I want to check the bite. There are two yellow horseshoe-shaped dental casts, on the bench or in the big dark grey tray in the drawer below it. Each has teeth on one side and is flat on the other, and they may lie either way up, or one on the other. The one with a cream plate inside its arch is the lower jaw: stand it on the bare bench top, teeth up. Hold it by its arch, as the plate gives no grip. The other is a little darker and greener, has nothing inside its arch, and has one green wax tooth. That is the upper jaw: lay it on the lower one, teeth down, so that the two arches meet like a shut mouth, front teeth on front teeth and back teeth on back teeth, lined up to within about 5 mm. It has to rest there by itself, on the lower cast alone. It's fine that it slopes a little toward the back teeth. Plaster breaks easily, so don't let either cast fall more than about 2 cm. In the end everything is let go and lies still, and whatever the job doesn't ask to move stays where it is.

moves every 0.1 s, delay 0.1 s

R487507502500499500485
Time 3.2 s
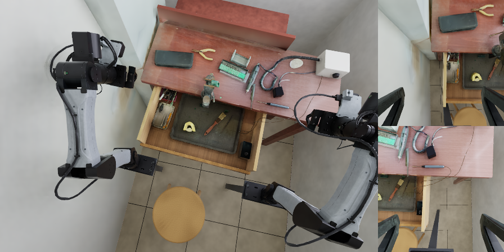C576 R610667295509590544598500480098 L440664336512587548598498479098

R474514504500498499485
R465517505500499499493
R465515503501501498500
R467515503502503498500
R469516503502504498500
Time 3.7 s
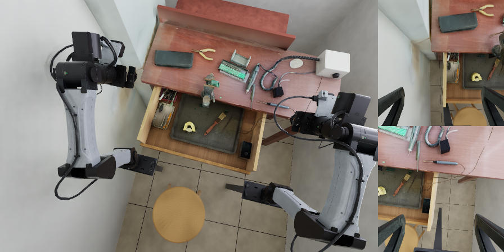C576 R597675297505591542599500488084 L440664336512587548598498479098

R470517503502505498500
R470517504502505498500
R470517504502505498500
R471517504502505498500
R471518505502504498500
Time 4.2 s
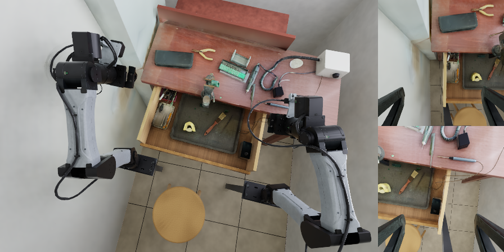C576 R580684298505591541600499492084 L440664336512587548598498479098

R471519506502504498500
R471521507501504498500
R471523507501504497500
R471523507502504497500
R471523507502504498500
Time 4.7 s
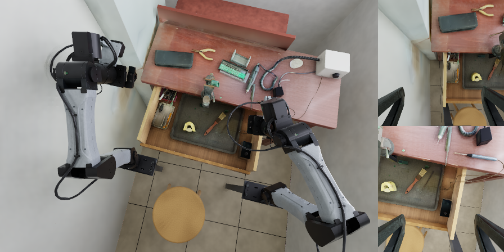C576 R565694300505591541600497495084 L440664336512587548598498479098

R471523507502504498500
R471524507502503498500
R471525507502503498500
R471525507502503498500
R471525507502503497500
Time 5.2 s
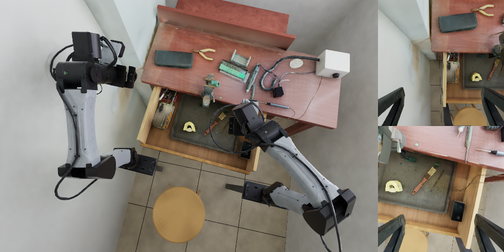C576 R551705302505591541600496496084 L440664336512587548598498479098

R471526507502502497500
R472527507502502498500
R472527506502502498500
R472527506502502498500
R471527506502501498500
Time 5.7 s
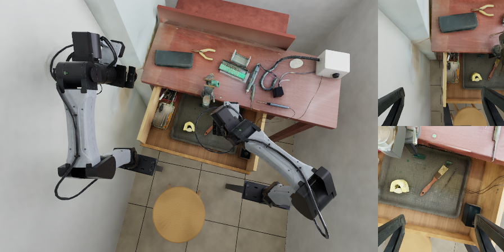C576 R538717304506591540600494498084 L440664336512587548598498479098

R470525508503501498500
R469524509503501499500
R466521512504501499500
R464518514505501501500
R462517515506501501500
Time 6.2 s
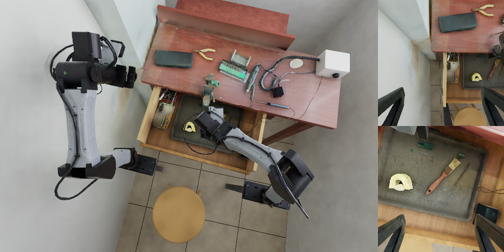C576 R527732304508592537600490501084 L440664336512587548598498479098

R463519514505500501500
R462520514505500501500
R463520514505500501500
R462520514505500501500
R462521513505500501500
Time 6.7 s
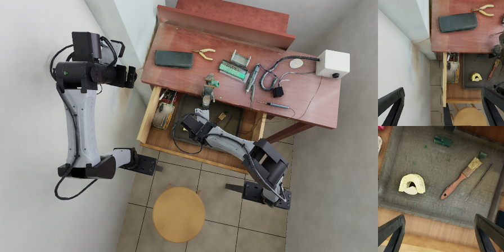C576 R514745306508592537599490504084 L440664336512587548598498479098

R463522514505500501500
R464523514505500501500
R466522514505501501500
R474513512505501501500
R482510514506501501500
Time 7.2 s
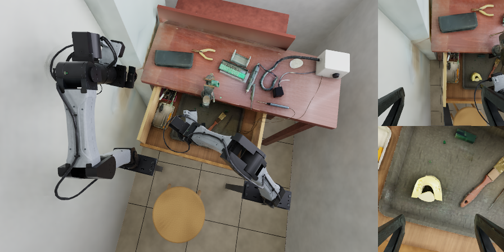C576 R502757308508593537599489506084 L440664336512587548598498479098

R488508518506501502500
R490510519506501501500
R494510518504501500500
R494507517504501500500
R495503518505501501500
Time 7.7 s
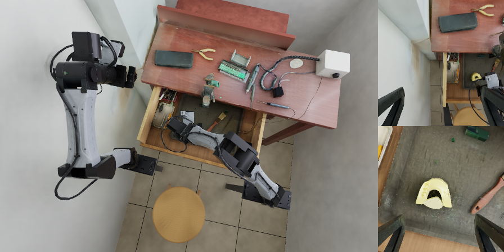C576 R500764310508592538599489506084 L440664336512587548598498479098

R494502518505500501500
R495503517504500500500
R495504516504500500500
R495503516504500500500
R495500514504500500500
